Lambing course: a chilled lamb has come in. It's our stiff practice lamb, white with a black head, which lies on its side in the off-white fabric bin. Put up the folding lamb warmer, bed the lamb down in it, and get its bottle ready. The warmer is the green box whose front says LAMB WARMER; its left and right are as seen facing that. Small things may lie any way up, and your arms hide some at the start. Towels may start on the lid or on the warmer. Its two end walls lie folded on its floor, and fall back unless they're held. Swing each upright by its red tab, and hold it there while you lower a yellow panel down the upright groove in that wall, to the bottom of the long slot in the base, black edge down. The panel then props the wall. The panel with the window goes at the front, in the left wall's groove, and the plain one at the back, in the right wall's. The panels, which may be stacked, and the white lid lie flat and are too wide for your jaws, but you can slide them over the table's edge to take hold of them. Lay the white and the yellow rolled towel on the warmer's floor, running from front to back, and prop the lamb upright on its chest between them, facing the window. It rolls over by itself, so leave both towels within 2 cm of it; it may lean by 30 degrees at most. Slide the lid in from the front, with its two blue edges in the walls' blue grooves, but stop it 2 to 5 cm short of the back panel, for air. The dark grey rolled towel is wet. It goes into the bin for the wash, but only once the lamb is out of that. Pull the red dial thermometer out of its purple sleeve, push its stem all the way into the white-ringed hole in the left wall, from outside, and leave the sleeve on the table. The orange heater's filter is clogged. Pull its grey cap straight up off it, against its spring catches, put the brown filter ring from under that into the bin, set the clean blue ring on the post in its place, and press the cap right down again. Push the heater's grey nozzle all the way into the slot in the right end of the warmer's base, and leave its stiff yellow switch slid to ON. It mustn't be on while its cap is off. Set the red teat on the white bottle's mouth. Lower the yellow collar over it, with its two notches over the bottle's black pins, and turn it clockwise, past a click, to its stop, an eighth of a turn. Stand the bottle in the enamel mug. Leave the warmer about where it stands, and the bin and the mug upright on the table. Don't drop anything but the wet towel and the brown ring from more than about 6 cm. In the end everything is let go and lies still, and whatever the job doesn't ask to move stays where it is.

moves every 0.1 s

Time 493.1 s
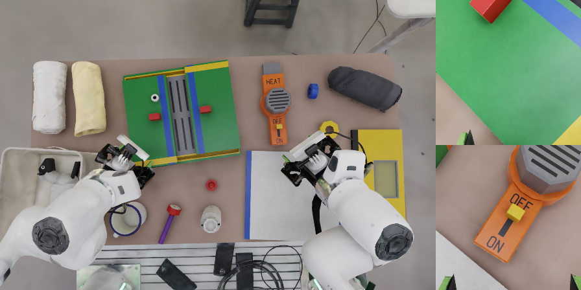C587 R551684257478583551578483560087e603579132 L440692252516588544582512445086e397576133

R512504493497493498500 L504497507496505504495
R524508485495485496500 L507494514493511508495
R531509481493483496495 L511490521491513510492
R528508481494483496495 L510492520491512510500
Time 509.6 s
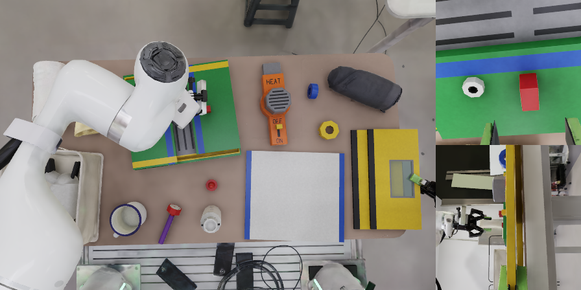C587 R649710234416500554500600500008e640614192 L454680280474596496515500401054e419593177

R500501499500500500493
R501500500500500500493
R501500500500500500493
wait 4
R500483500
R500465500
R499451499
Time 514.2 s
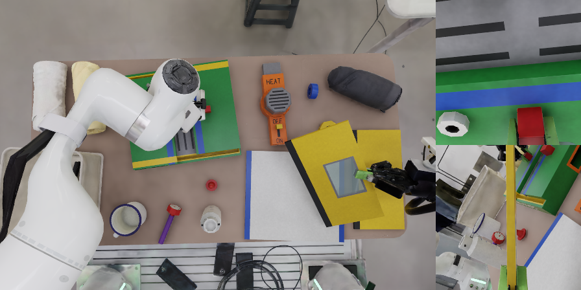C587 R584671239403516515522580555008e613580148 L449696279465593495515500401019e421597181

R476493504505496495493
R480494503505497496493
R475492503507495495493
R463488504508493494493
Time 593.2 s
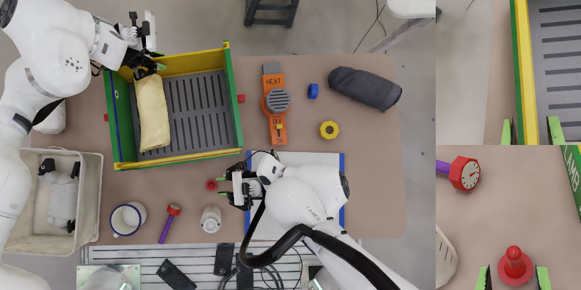C587 R496699227421561492491501600038e590582156 L460677314555584507515498401032e403603193

R479516501 L499496500500500500517
R479515499 L500499499500500500508
R488508500501500500462 L492488498
R497502501501500500462 L483475498500499500500
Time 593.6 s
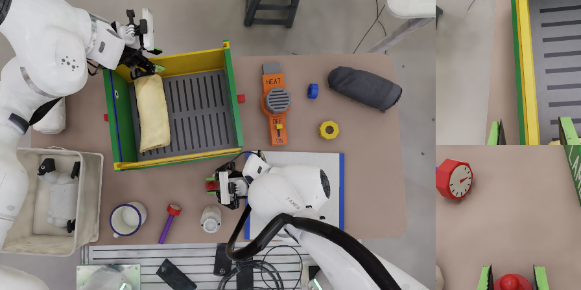C587 R489704227421561492491501600030e589584164 L458674314554584507516498401045e403603193

R502498501501500500465 L477466496
R501499499500500500474 L486480497
R500500499500500500484 L487486498498497501500
R501500499500500500486 L482483497497493502500
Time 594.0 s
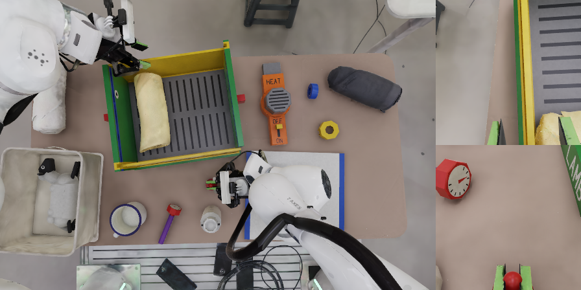C587 R489704227421561493491500600014e589584164 L450665313554584508520496402045e400599190

R501500499500500500486 L473473495496492502500
R501500499500500500486 L483481494497496501500
L484488497497495502500
L480486498497491502500
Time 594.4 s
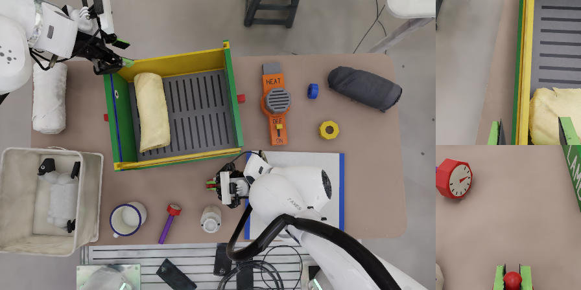C587 R490704227421561493491500600014e589584163 L442657312551586509530492405045e399596186

L471475496496489503500
L481482493497494502500
L484487496497494502500
L481486498496491502500
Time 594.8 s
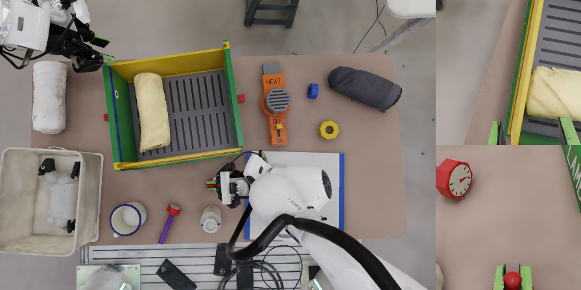C587 R490704227421561493491500600014e589584163 L433649310547587511541489410045e397593183

L471477496496490503500
L482483494497494502500
R500489500 L482489496497493502500
R500478500 L477490497495490502500
